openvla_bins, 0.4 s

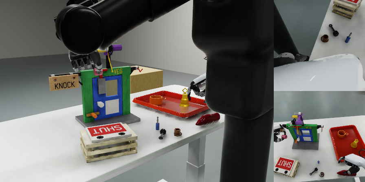R 237 38 980, -44 78 -44, -82 -15 55, 55, tips -28 96 193, -35 176 214, -42 112 160, -63 117 152, -84 123 145. L -135 -66 872, 51 74 43, -47 -17 86, 23, tips 22 120 188, 24 180 198, 32 129 148, 54 134 141, 75 138 136. Camera 391, 0 -97 -25

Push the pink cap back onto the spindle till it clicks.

128 128 128 128 128 128 163 128 128 128 128 128 128 128 128 128 128 128 128 128 128 128 115 77 145 137 112 139 0 128 128 128 128 128 128 128 128 128 128 128 128 128 128 128
